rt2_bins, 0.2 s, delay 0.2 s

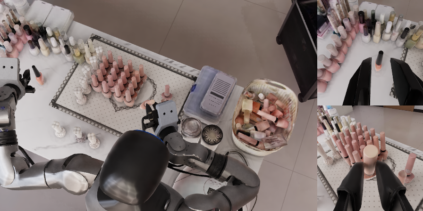R 259 81 146, 63 72 -28, 70 -68 -19, 14. L 210 442 166, 78 27 -56, 33 -95 0, 22. Camera -163 -116 1320, 34 14 -93, 38 -93 0

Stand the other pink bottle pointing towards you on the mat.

0 124 128 116 110 132 127 255 128 128 128 128 128 128 184
